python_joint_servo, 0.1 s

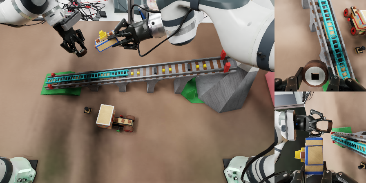R joints 63 24 -25 -101 95 128 -11, 495 82 328, -3 91 -41, -20 -41 -89, 32. L joints 6 31 -25 -96 -19 111 100, 566 265 172, -33 -44 -84, -92 35 19, 51. Camera -1 -5 847, 45 -3 -89, 0 -100 3
right.servo_j([1.096, 0.417, -0.442, -1.756, 1.650, 2.237, -0.185])
right.gripper.move(0.032)
left.servo_j([0.113, 0.548, -0.434, -1.668, -0.329, 1.932, 1.752])
left.gripper.move(0.051)

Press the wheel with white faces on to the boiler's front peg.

right.servo_j([1.075, 0.354, -0.393, -1.884, 1.978, 2.272, -0.064])
right.gripper.move(0.000)
left.servo_j([0.233, 0.444, -0.489, -1.795, -0.686, 1.907, 1.591])
left.gripper.move(0.012)
